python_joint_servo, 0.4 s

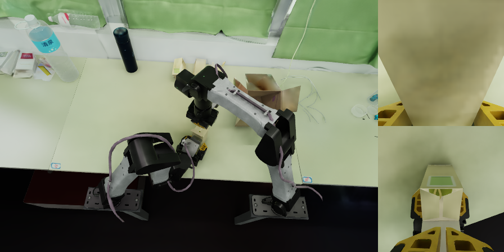R joints 49 121 118 -90 0 77, 257 -9 156, -3 -3 -100, -46 -89 4, 3. L joints -66 125 23 84 -37 -11, 242 1 24, 85 -46 -24, -48 -88 -1, 51. Camera -124 31 880, 46 1 -89, 4 -100 1
right.servo_j([0.862, 2.114, 2.061, -1.562, 0.003, 1.341])
right.gripper.move(0.003)
left.servo_j([-1.160, 2.186, 0.407, 1.466, -0.639, -0.185])
left.gripper.move(0.051)

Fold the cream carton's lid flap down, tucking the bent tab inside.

right.servo_j([0.959, 2.100, 2.105, -1.596, 0.002, 1.446])
right.gripper.move(0.001)
left.servo_j([-1.160, 2.186, 0.406, 1.466, -0.641, -0.186])
left.gripper.move(0.048)
